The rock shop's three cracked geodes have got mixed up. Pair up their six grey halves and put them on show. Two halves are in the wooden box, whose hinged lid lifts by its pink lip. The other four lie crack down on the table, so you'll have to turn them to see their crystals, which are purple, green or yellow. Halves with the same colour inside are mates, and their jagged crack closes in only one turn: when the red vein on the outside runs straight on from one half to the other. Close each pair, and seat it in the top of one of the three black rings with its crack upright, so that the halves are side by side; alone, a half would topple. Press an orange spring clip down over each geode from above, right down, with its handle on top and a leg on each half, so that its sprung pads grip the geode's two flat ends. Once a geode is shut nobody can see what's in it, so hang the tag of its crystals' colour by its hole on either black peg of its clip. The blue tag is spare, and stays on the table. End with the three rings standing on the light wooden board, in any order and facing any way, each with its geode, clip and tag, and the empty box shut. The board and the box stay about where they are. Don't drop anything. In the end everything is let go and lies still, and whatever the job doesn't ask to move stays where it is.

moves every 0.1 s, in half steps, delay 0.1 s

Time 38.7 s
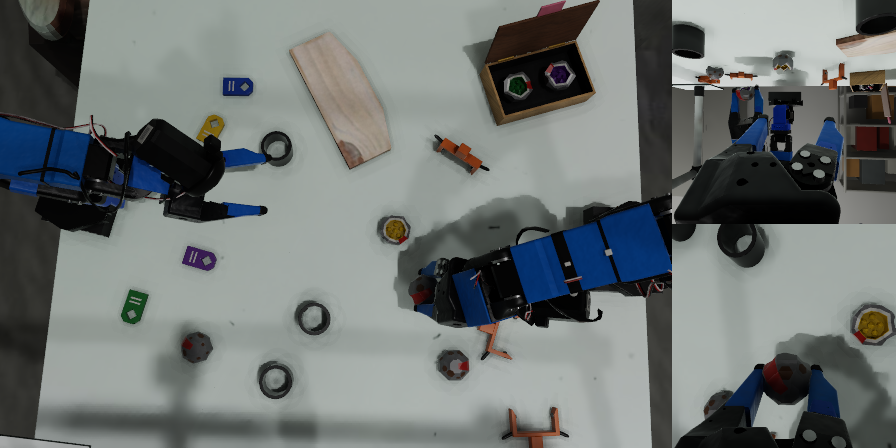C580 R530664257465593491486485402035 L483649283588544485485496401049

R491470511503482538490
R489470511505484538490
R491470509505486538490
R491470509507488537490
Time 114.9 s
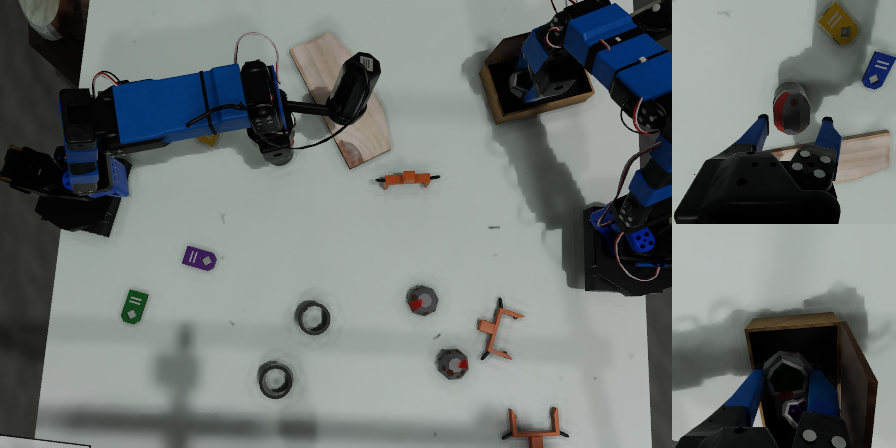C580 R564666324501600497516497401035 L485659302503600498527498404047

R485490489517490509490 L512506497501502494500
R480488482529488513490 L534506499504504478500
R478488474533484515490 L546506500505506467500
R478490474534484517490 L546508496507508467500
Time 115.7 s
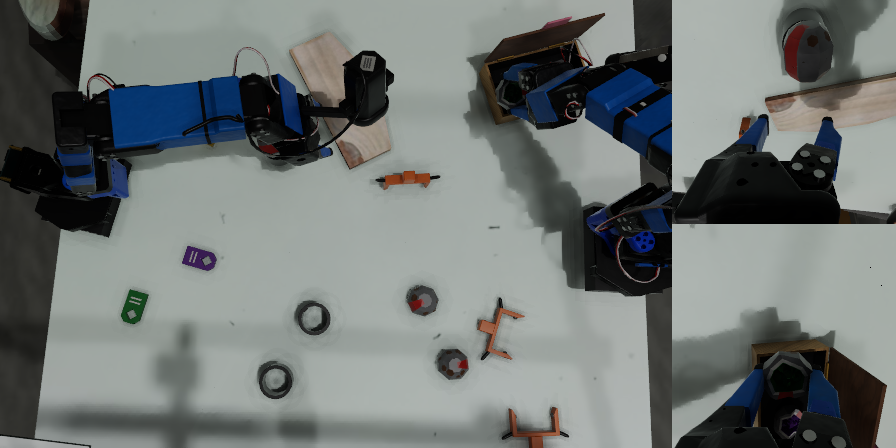C580 R558662318483594529527533410035 L500659302540592504520496402047

R498494500 L548510494505506467500
R496494500 L546512494505506467500
R496494500 L546510496505504467500
R496494500 L546504496505504467500
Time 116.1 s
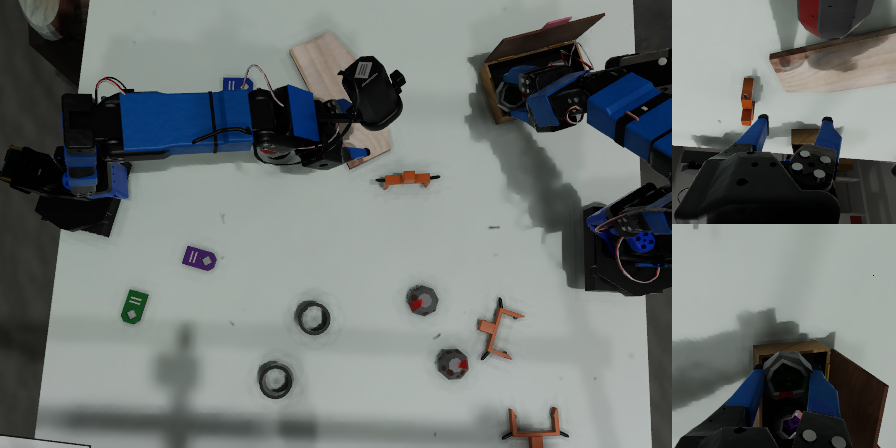C580 R558662318482594530527534410035 L511659301564577506516495401047

L526504496505504484500
L522506494503504486500
L532506495504502478500
L532504495504504478500
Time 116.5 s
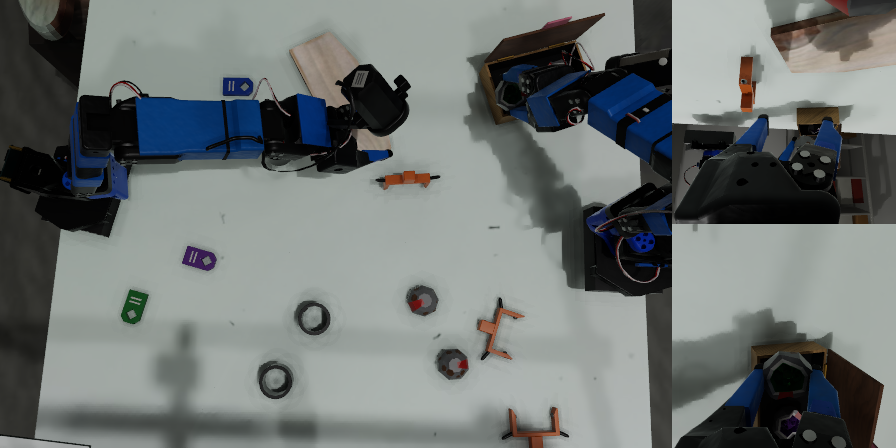C580 R558662318481593531527535411035 L518660301576565507513496401047

L526502496502502482500
L522502496503502486500
L518502496501502488500
L516502497501502488500
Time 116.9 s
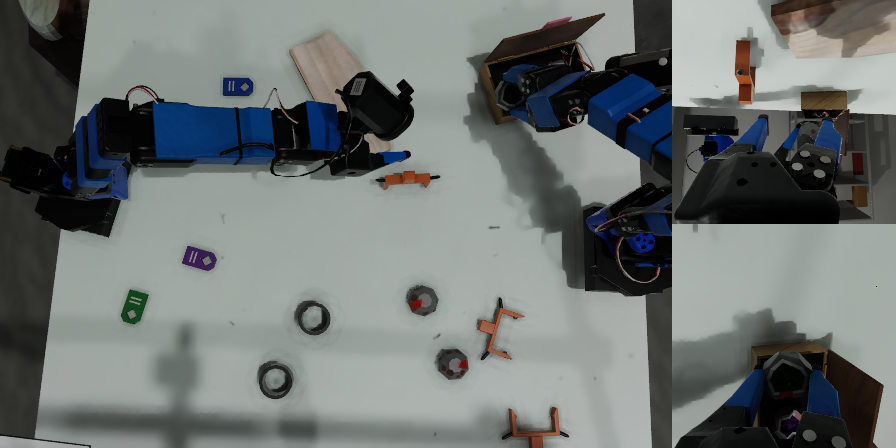C580 R558662318481593531527536411035 L523660301583555507511496401047

L516502497501502488500
L516504495501502490500
L514502495501502492500
L508502495
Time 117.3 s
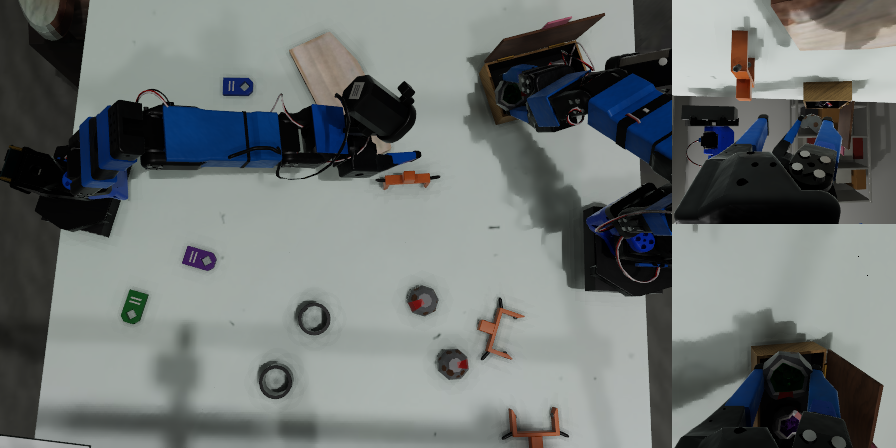C580 R558662318481593531527536411035 L526660301587548507510496401047

L502504496
L500504496
L500506496
L500504496
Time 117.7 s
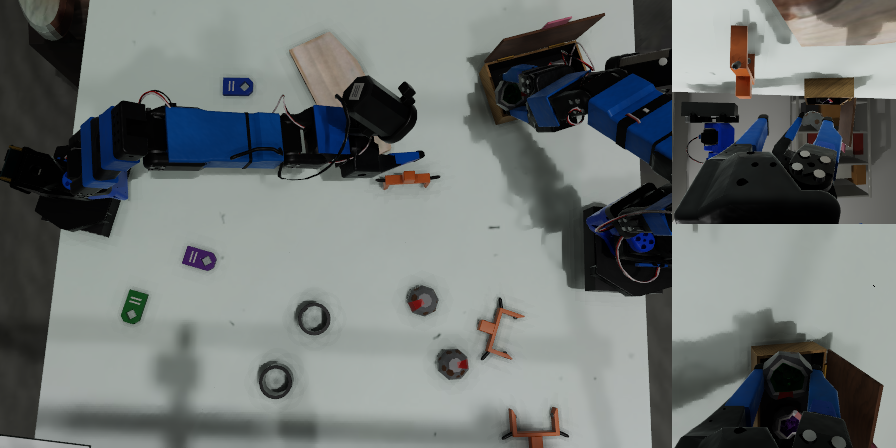C580 R558662318481593531527536411035 L527660301588546507510496401047

L500504496
L500504498
hold
hold
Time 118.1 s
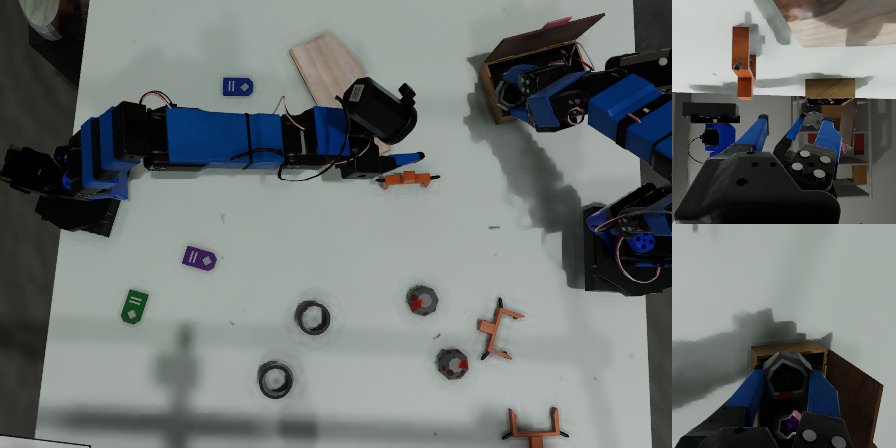C580 R558662318481593531527536411035 L527660300588546507510496401047

hold
hold
L500498478500506502476
L498496458500512504476
L497496468500510502485
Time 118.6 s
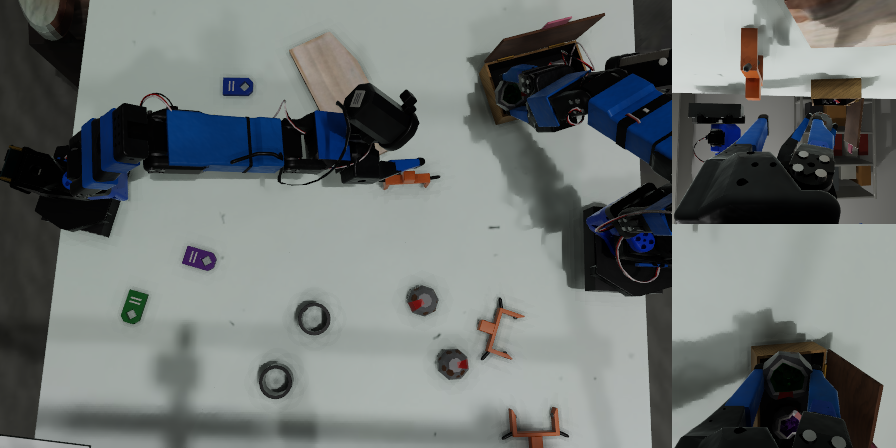C580 R558662318481593531527536411035 L527660297588547504506496400033

L497498490
L499498494
L500512496
L498524500
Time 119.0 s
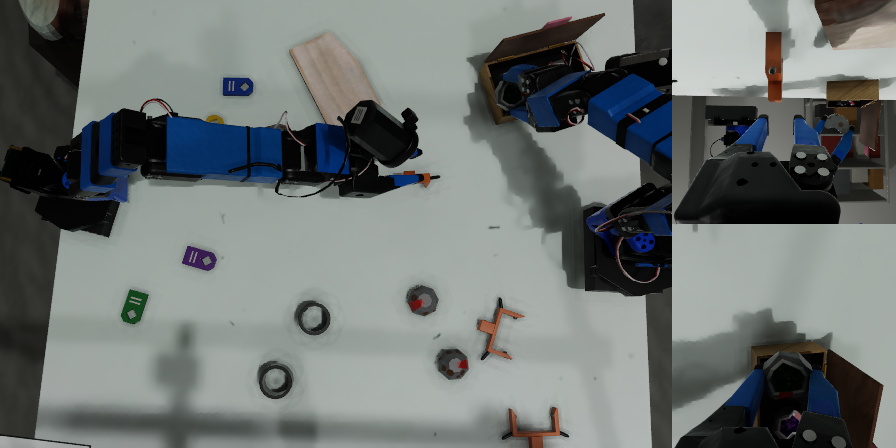C580 R558662318481593531527536411035 L527661294588547501503496400025

L498520500
L500518500
L502516502500500500500
L502514502
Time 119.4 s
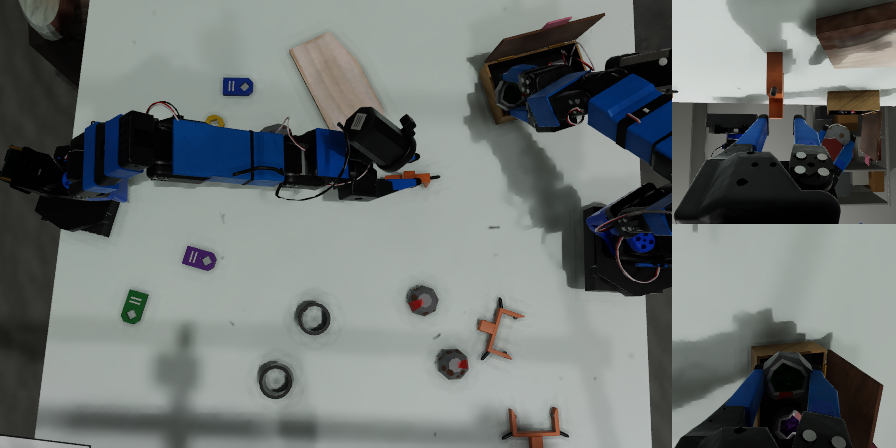C580 R558662318481593531527536411035 L526665294587549501503496400025

L504506502
L502508502
L502510502
L502508502
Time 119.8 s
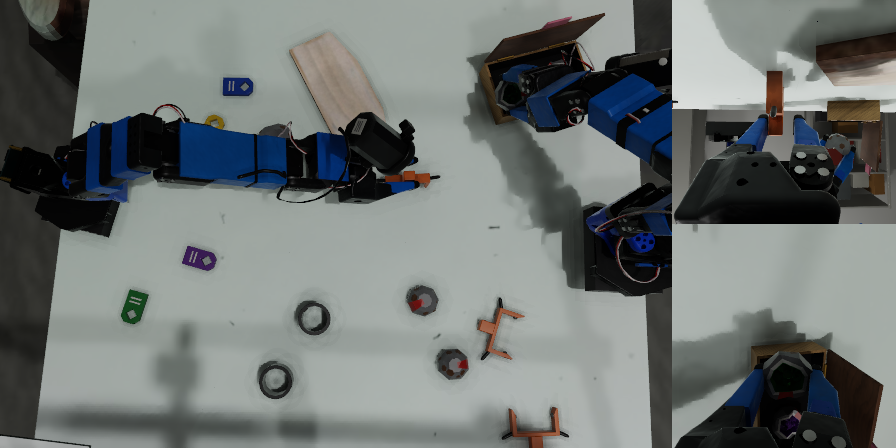C580 R558662318481593531527536411035 L526668294587548501503496400025

hold
L502496502
L502496502
L502496502
hold
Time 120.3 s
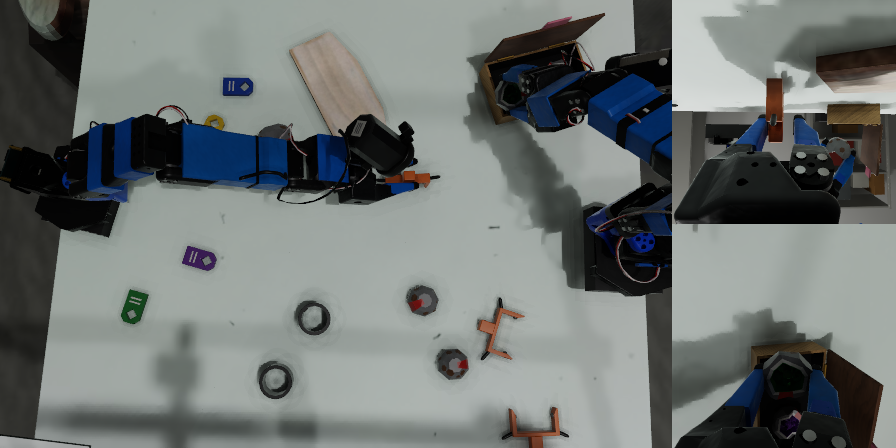C580 R558662318481593531527536411035 L526669294588548501503496400025

hold
hold
hold
L501494508500498496475
L501488516501496494475
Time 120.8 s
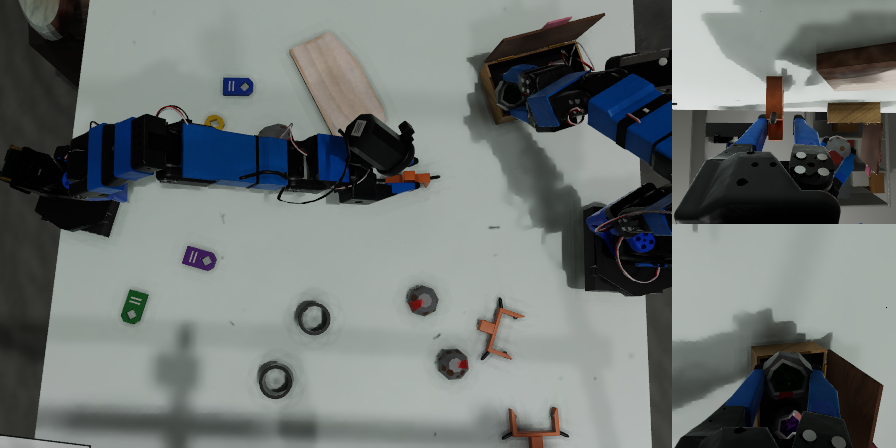C580 R558662318481593531527536411035 L527669294588547501503496400019

L501494510500498498487
L499500506500498502489
L498502504500498502489
L498502504500498502489
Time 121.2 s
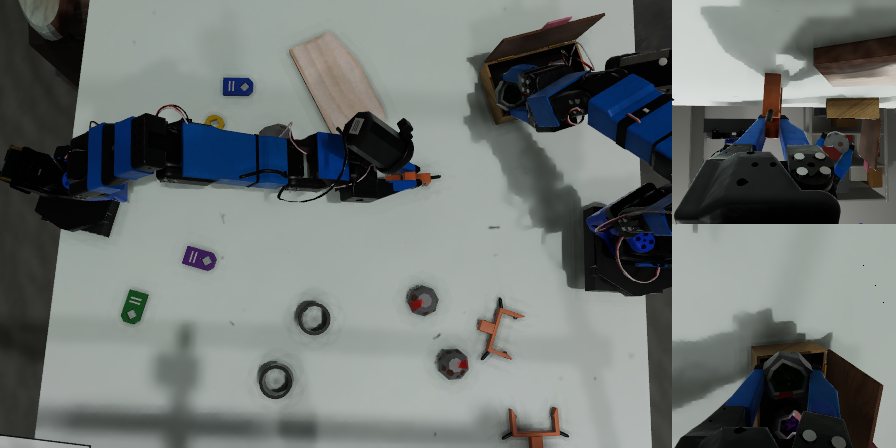C580 R558662318481593531527536411035 L527668294589546502504496400012

L498500504
L498500504
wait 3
L498470500
L498440500500500502490
L500442500
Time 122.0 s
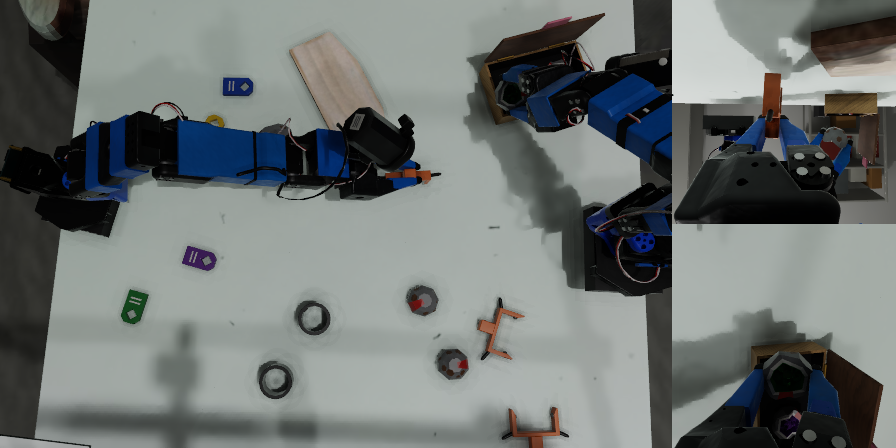C580 R558662318481593531527536411035 L527664295589546502504496400012

L498450500
L500438500
L502436500
R482506476492494499490 L502460502
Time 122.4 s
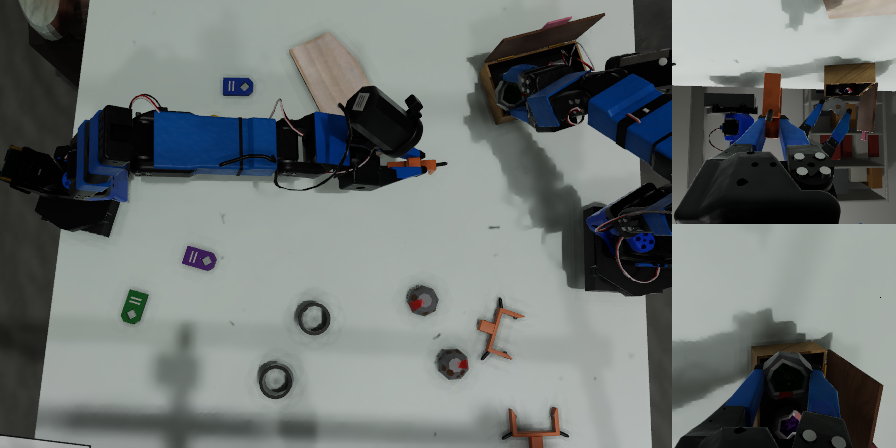C580 R558662318481593531527536411035 L526652295588547502504496400012

R462512453484488497490 L502480502
R455516444480488496490 L502480500
R473512464488492495490 L502484500
R473510464487488493490 L490492503500498500490
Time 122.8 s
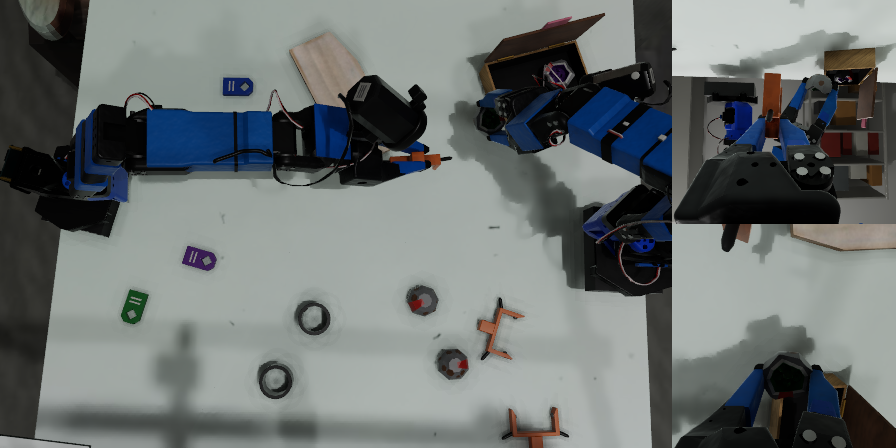C580 R551663309480595522535528411035 L527648295588547502504496400012

R460510453485486493490 L479496508498496500490
R453514446487484493490 L475502508
R473510466491490495490 L484506503
R473510466491492491490 L472500507498496498490
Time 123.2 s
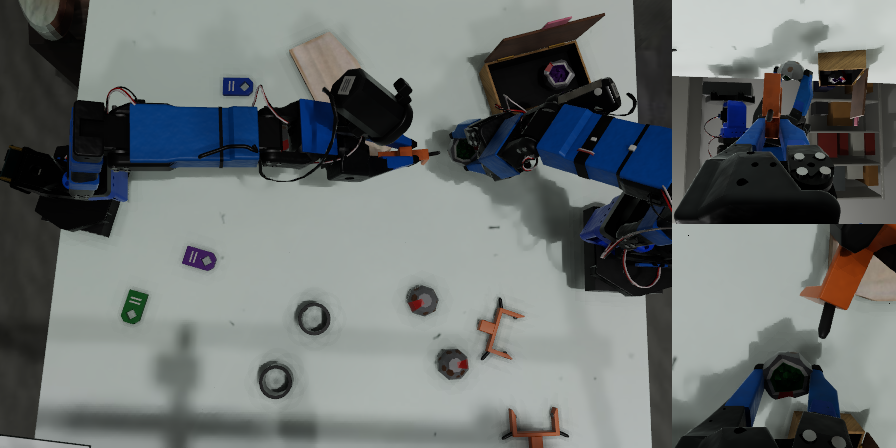C580 R543665300482598512545519413035 L523647296588548503505496400012

R462512453489490489490 L453498512498494498490
R455514446491486487490 L445498515498492498490
R471510466493490491490 L465504509
R473510468495492490490 L459502510498494500490
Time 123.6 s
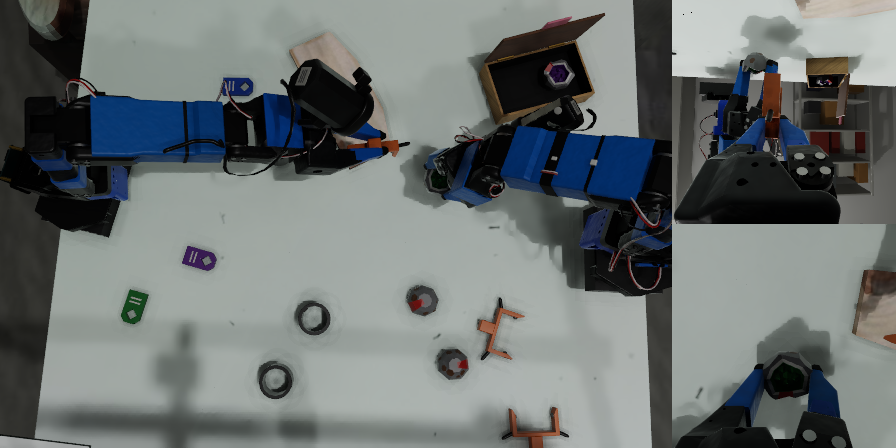C580 R535667291487599505552511415035 L514647298588548506509496400012

R466510459495496488490 L441500515498490498490
R460512453495492488490 L433500518498488498490
R475510470497494490490 L457504510498492500490
R482508478497498492490 L459510510498492498490
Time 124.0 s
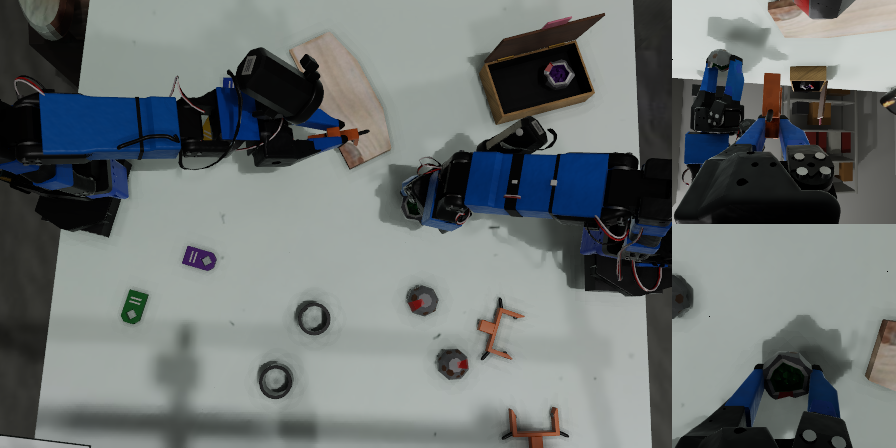C580 R529669284494600501557505418035 L503647301587548511515495401012

R480508476497500492490 L441514515498488498490
R480508474499498492490 L439518516498488500490
R486508483499500494490 L459514510498492500490
R493508491 L469514509498492500490
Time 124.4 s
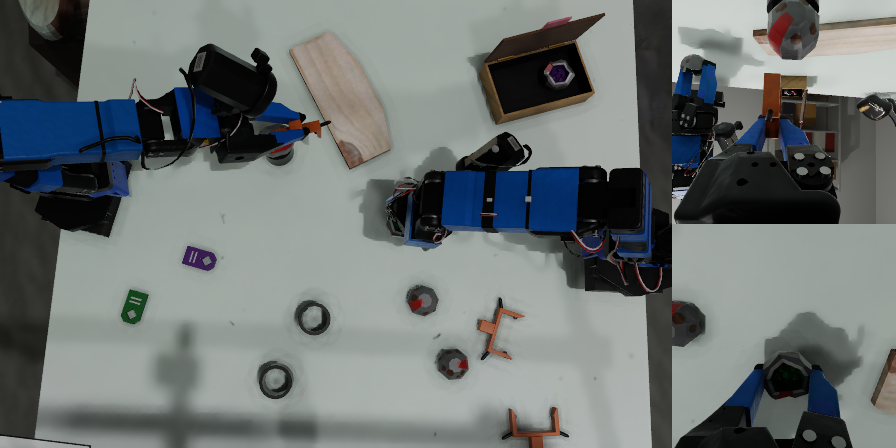C580 R524670279498600500558501419035 L492650304586548517522494403012

R498508496500500496490 L469514509498492500490
R500508496 L472514507498492500490
R500506496 L478512504
R500504498 L484510503500496500490
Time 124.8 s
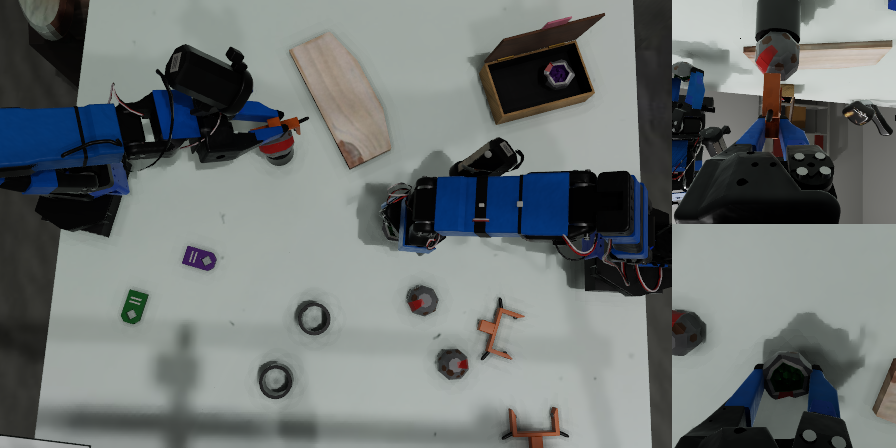C580 R523671278499600500558501419035 L486653306585549521527493404012

R500510498 L492502503
R502516498500502496490
R502518498
R500514500
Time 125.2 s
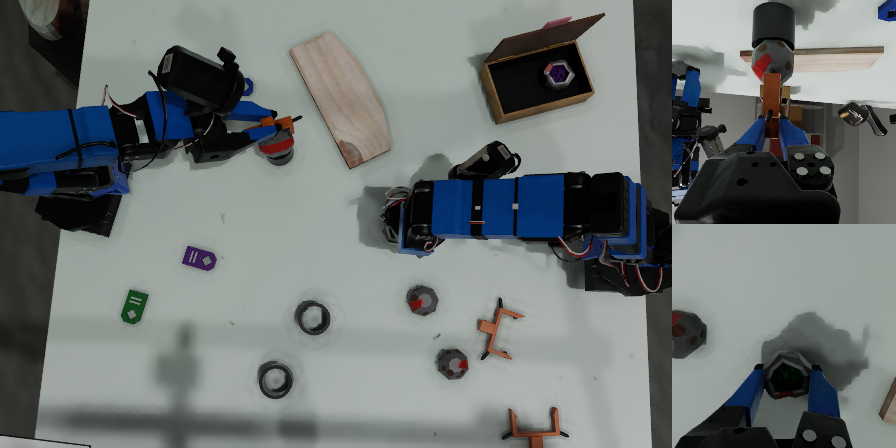C580 R524673277501600500558500419035 L484653306585548522529493404012

R500514500
R500514500
R502510500
R502506500
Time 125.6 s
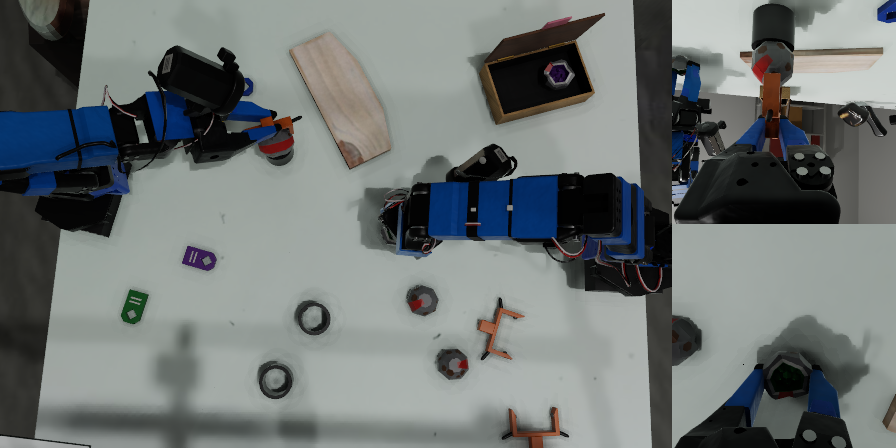C580 R524675277500600500558500419035 L484653306585549522529493404012

R502506500
R502506500
R502506500
R502506500
R502504500
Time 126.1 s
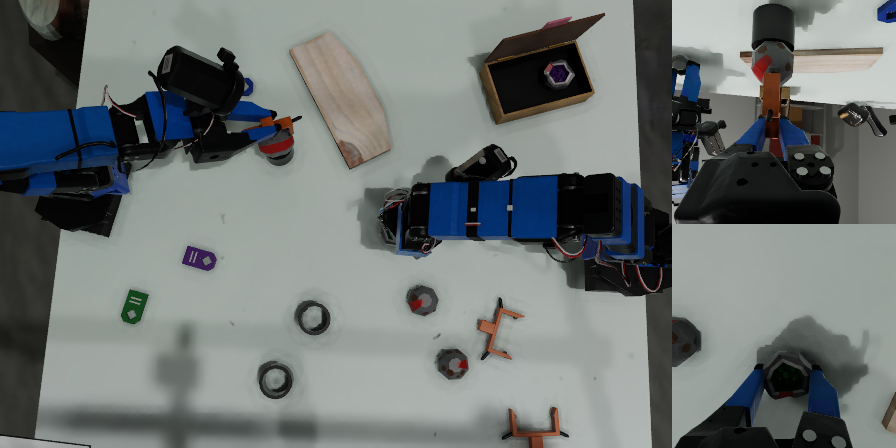C580 R523675277500600500558500419035 L484653306585548522529493404012

R502504500
R502504500
R502502500
R504502500
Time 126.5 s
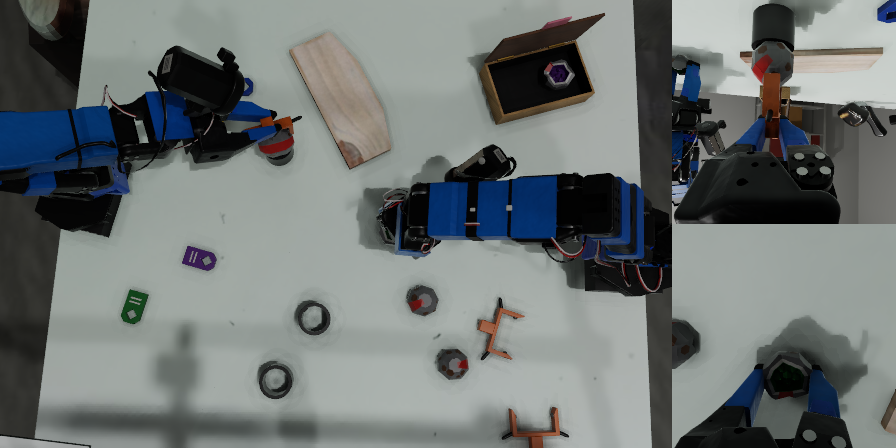C580 R523675277499600500558501418035 L484653306585548522529493404012

R504502500
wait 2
R502502500500500498514 L502514502498498498490
R500500500500500500512 L502524502497496494490
R502502500500500498510 L500524500
R496492498500498504500 L498520500498500504490
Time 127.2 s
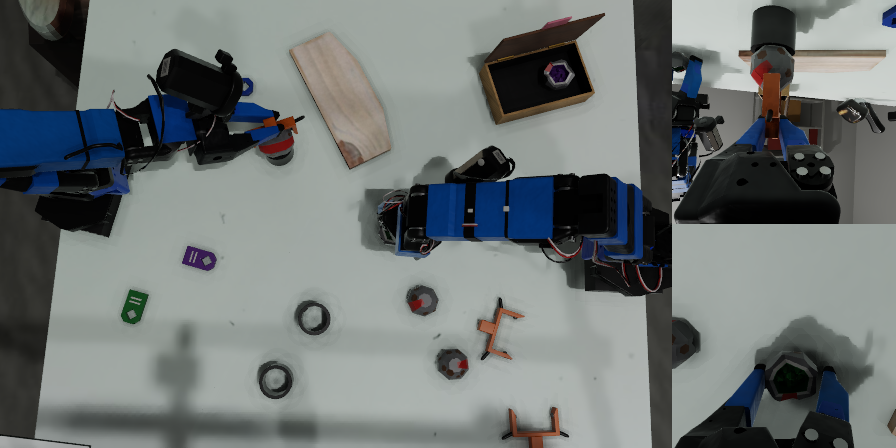C580 R524676277502600500558499419044 L485655307586545523529492405012

R496490496 L498520498498500504490
R496492496 L496516498
R496492498 L497516494498502504490
R496492500 L497520492497502506490
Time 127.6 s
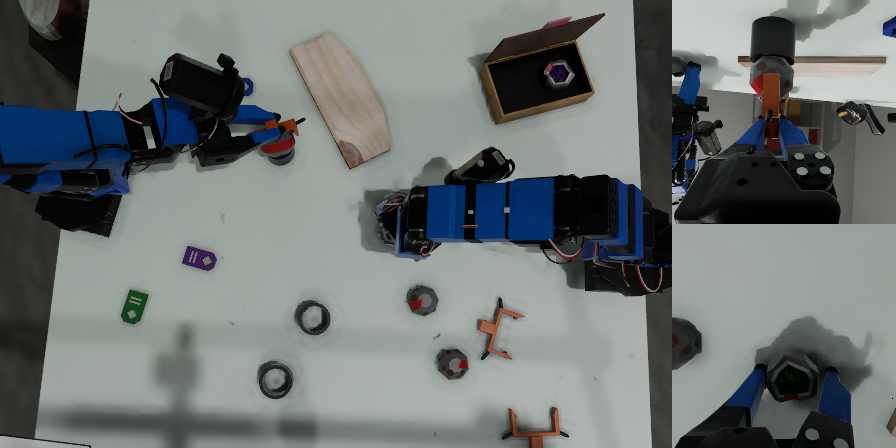C580 R524676277501600500559499419045 L485657307587544523529492405012

R498494500 L497518492497502506490
R498494500 L495520494499502506490
R496494500 L498520496
L496520496
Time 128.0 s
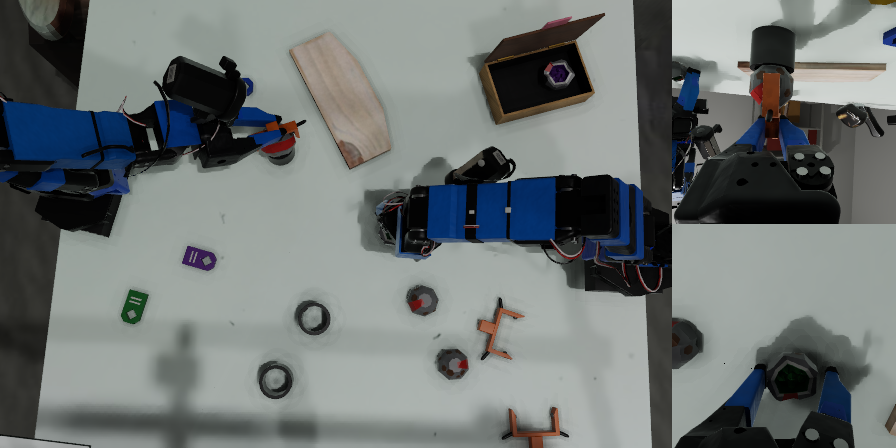C580 R523676277500600500559500419045 L485659307587545523530491405012

L496514496
L496512496499502506490
L496512496499502506490
L495512494497502506490
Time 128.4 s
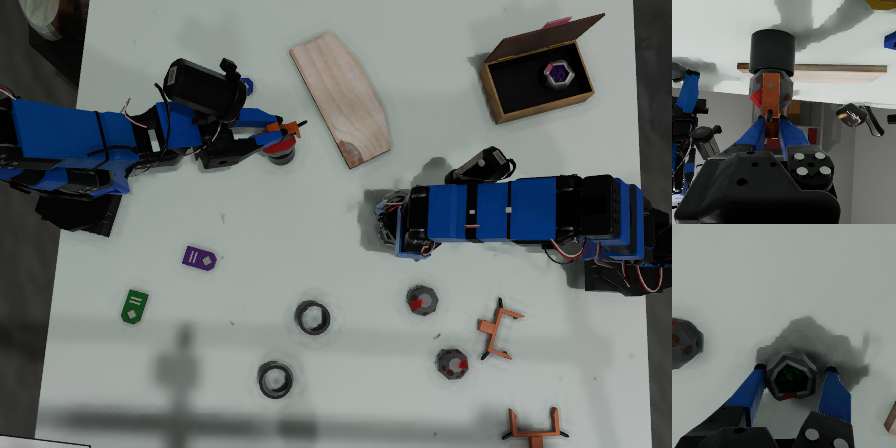C580 R523675277500600500559500419045 L485660307587543523530491405012

L495512494497502508490
L496510496499502506490
L496508498
L498508496
L498508496
L498506498
L498504498
L498504498
L498504498
L498504498
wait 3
L498502500500500500519
L500502500500500500519
L500500500500500500515
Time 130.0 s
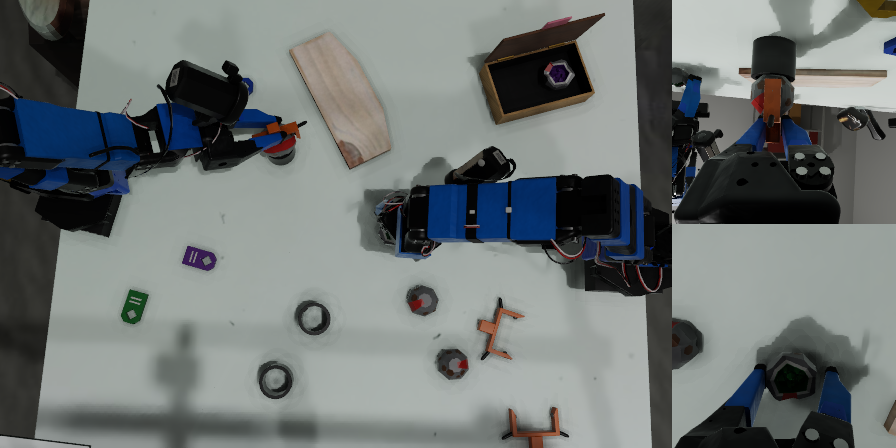C580 R523675277500600500559500419045 L485661306586546522529491405020

L506488503501498494500
L504488504501498494500
L504490504
L504492504
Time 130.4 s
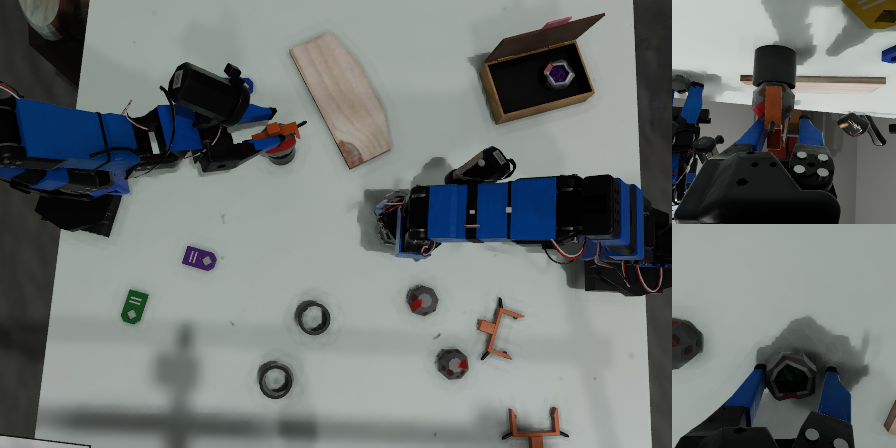C580 R523675277500600500559500419045 L485662306585548522529491405029

L502494504
L502494502
L504494502
L502498502
R500472500 L504496496504504498520
R500446500 L507496487508510497520
R505464488500506504500 L507500483508512499512
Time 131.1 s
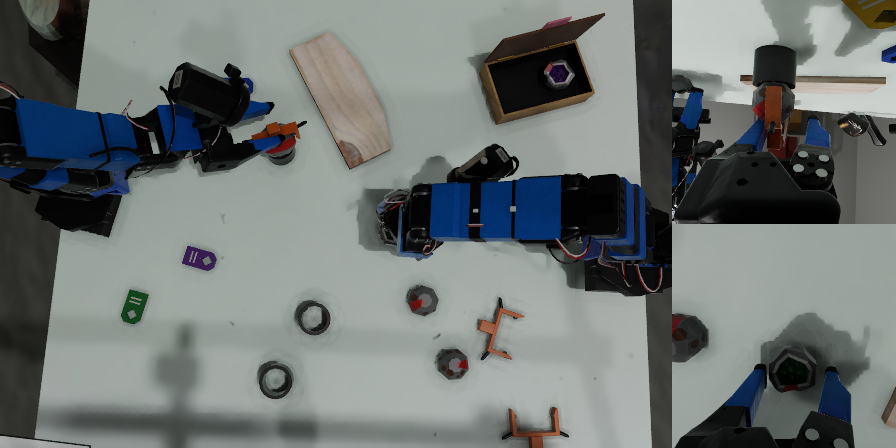C580 R524672277502600500559499419045 L485662306586547521528492404041

R512492475501514506500 L507500485506512499500
R530502457498522504500 L505504488504508500500
R537498444499526506500 L505504489504508498500
R525498464498514502500 L503502494
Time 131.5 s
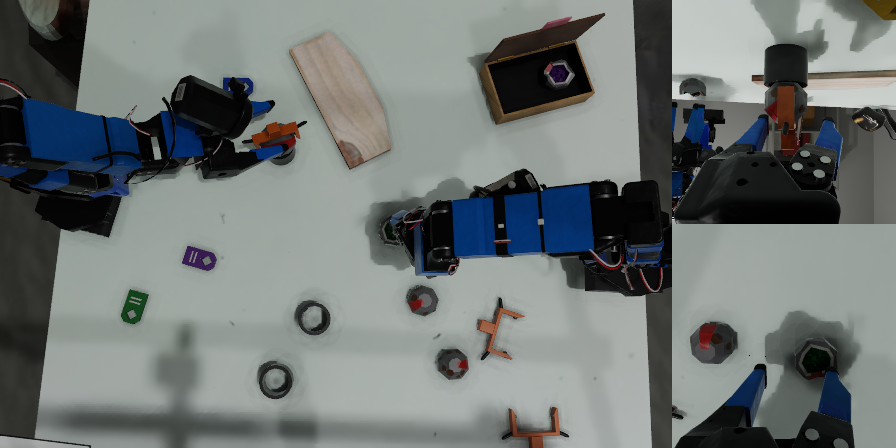C580 R527668270496600500546502411045 L486662303587546517522495402048

R525498466498514502500 L502514496
R532498449496524504500 L504526498501502494500
R530498451496516504500 L504524498503502494500
R530498453496516504500 L504524498
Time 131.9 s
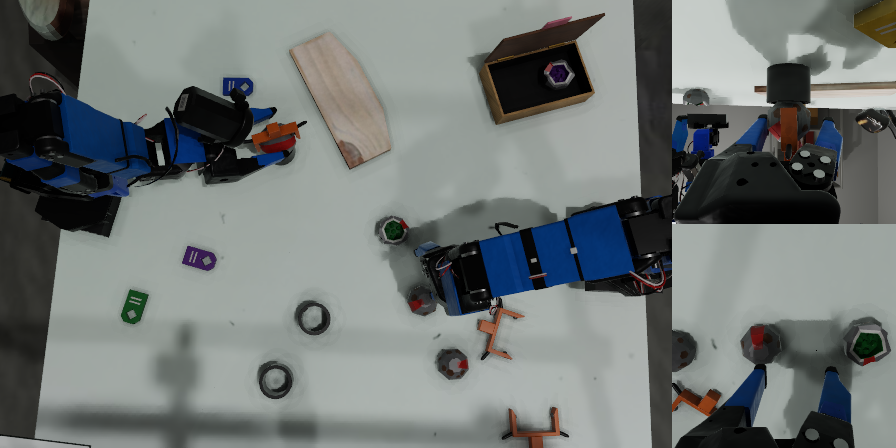C580 R533668261493600498533501405045 L486666302588545516520496402048

R535498445494520503500 L506528499501502494500
R535498447492516503500 L504528498501502494500
R530498455494514503500 L506516497501502494500
R525498464494512501500 L506508499
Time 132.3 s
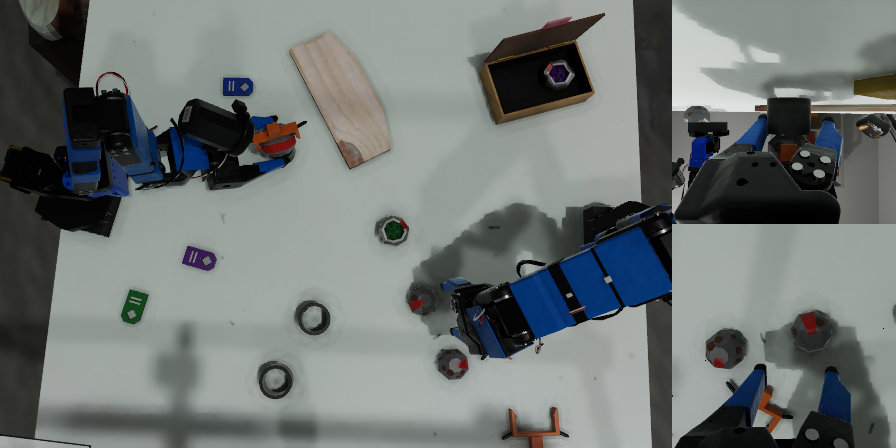C580 R540667250490599495518497402045 L486673302588544516520496402048

R519498470494508501500 L506504499
R516500478496506500500 L504504500
R513500483496506500500 L504500500
R511500485498504500500 L504500500
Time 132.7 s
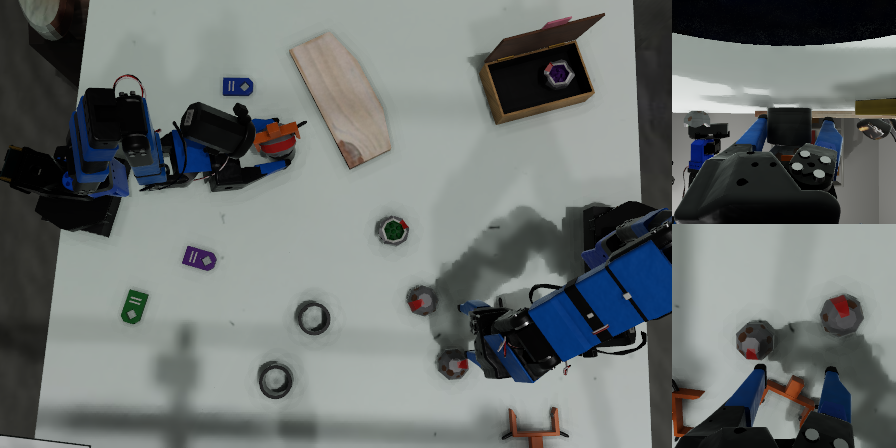C580 R544667244489599492511494401045 L486674302589543516520496402048

R509500487498504500500 L506500499
R509500489498504500500 L506500499
R507500487498504500500 L504500500501502494500
R509502489498504500500 L504500500
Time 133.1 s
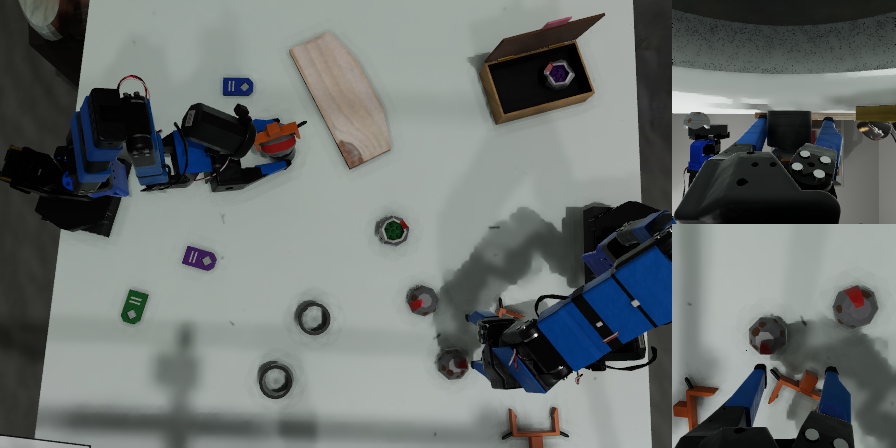C580 R545666241489599491508492401045 L486675302589543516520496402048

R505502493 L504500500
R504502498 L504498500
L504498500
L504496500
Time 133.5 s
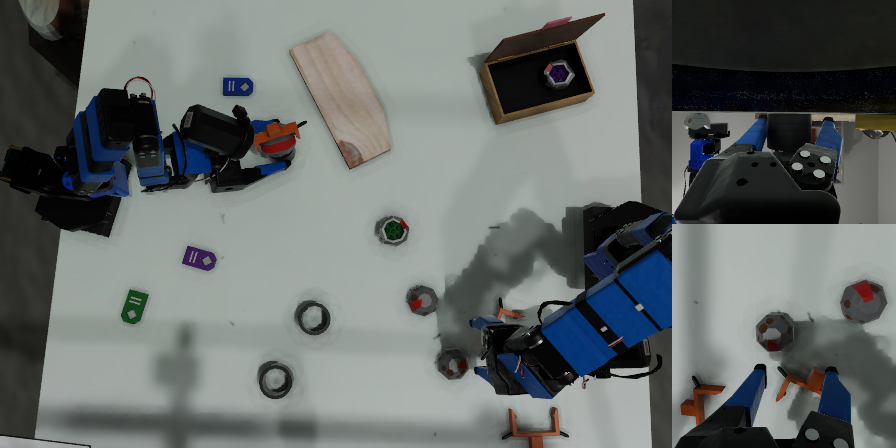C580 R546667240488599490507491401045 L486675302589542516520496402048

L504496500
hold
hold
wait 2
R479508488509504489500 L498500504500498502486
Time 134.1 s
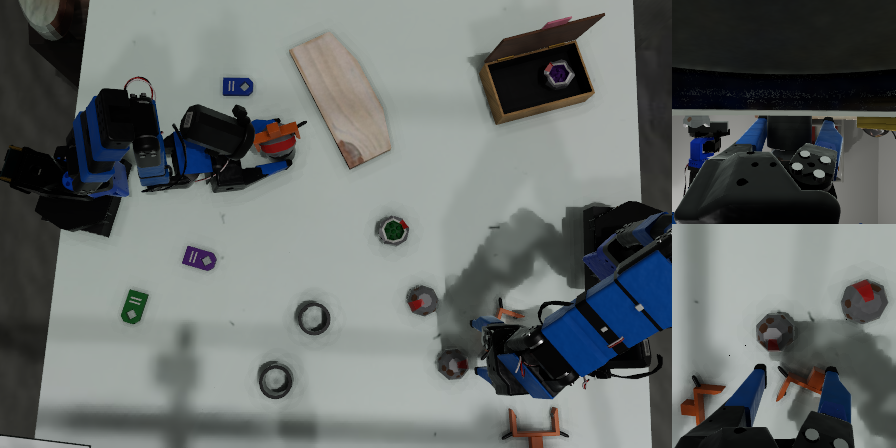C580 R546667240488599490507491401045 L486675302590541516520496402048

R460516478516504478500 L495500511498494502486
R466512483513504485500 L495502511498494502490
R481508492507502491500 L496502504
R481506494505502493500 L496502504
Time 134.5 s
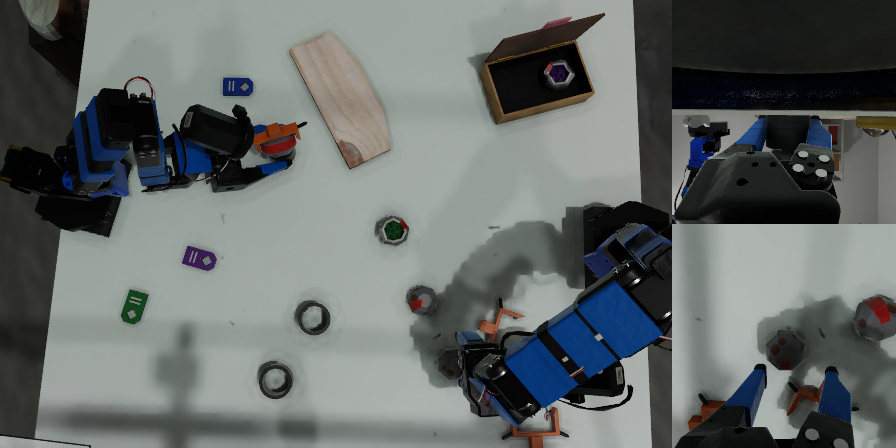C580 R542668236498600498505498400045 L486675302590541517520497402038

R488518497504502496500 L496502504
R496528502 L496502504500498502506
R498522504 L496502504
R500518504 L496500504
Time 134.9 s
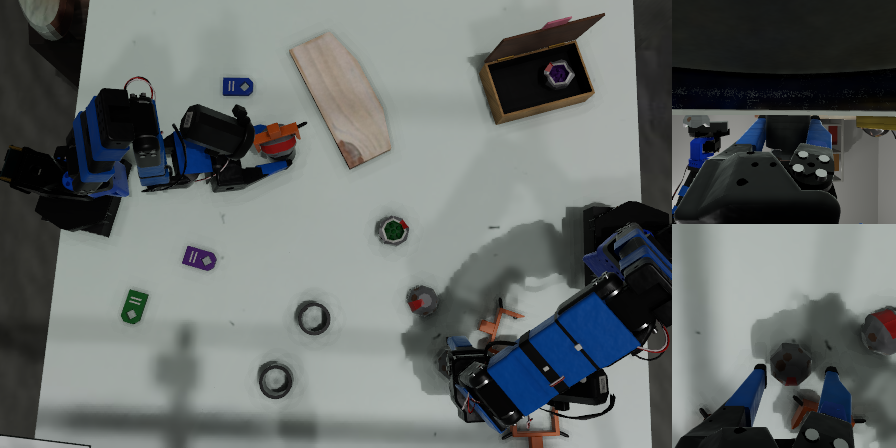C580 R540671235500600500505500400045 L486675303590541517520497402038

R500520504
R501522506
R501520506
R501514506
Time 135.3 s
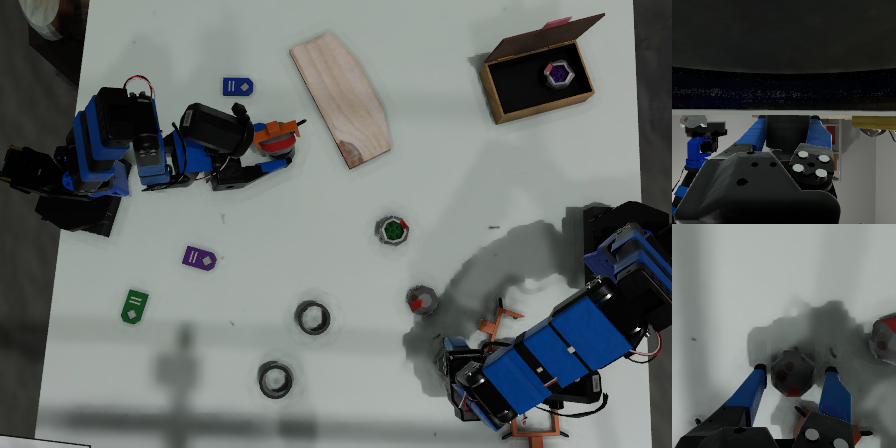C580 R539674234499600499505499400045 L486675303590541518521497402038

R498514504
R494516501500502500500
R496510500
R496504502
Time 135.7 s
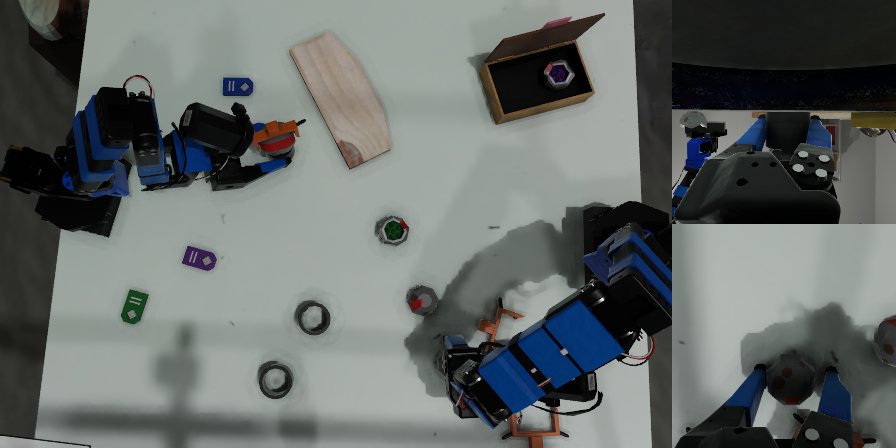C580 R540677235501600500505500400045 L486675303589541518521497402038

R496502502
R496500500
hold
R496502502
hold
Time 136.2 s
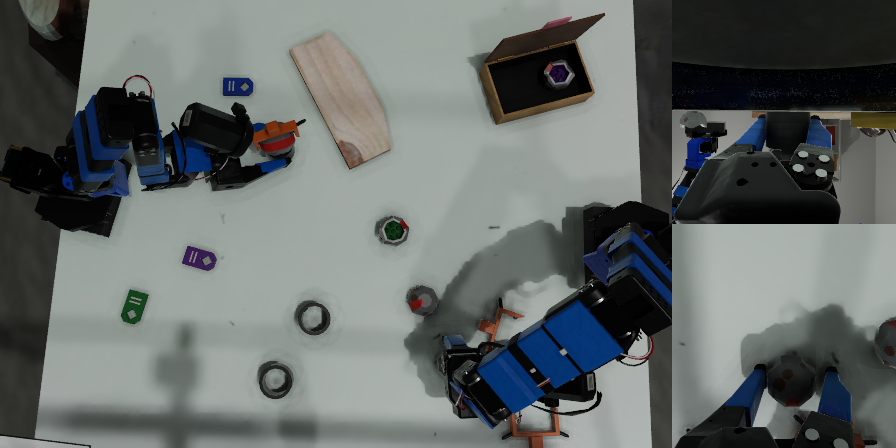C580 R540677235500600500505500400045 L486675303589541518521497402038

hold
hold
hold
R500498504500498500460
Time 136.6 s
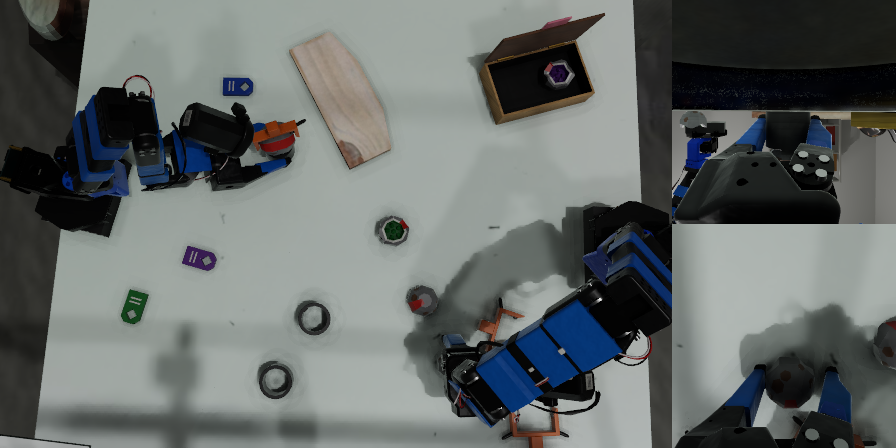C580 R540678235501600500504500400045 L486675303589541518521497402038

R501496506500498500460
R500496504498500502466
R500498502500500500466
R502498502500498500466
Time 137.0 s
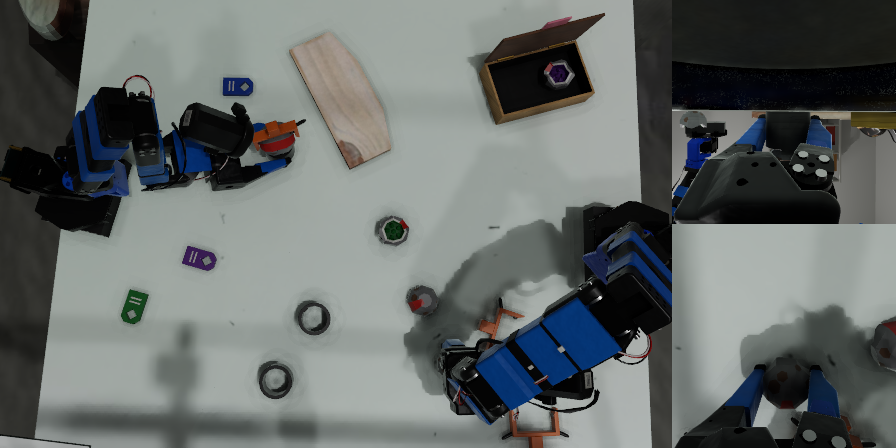C580 R539678236500600500503500400035 L486675303589541518521497402038

hold
R500470502 L504498500500500498490
R498440500 L506496501500500496490
R498456498 L506468501
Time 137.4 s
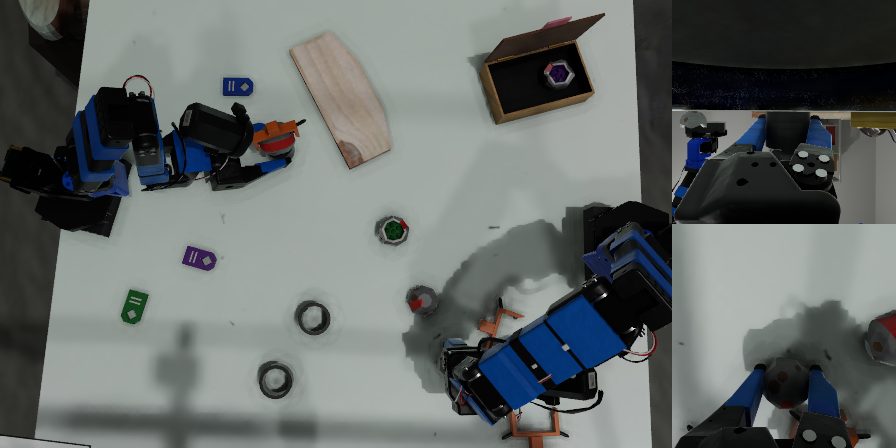C580 R540674236501600501503501400035 L486675303589541518521497402038

R498488500 L504446502
R495496514500492502490 L510462517502494496490
R493494529500486502490 L515492535500486498490
R492494543500482502490 L525498552502480498490
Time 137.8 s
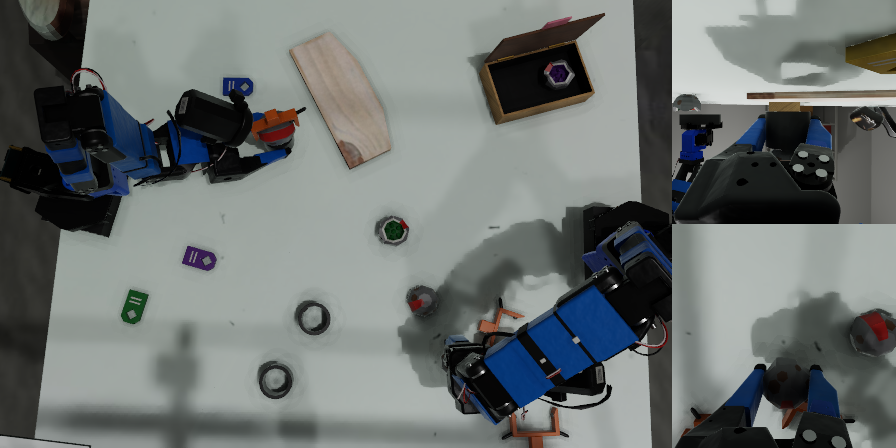C580 R539671238501600500507500400035 L486669305588542521524497403038

R491492551500480502490 L534494563501478494490
R492494545500484500490 L529494554501482494490
R491494551500482502490 L531492553503484494490
R488492563498478502490 L532494561502484496490
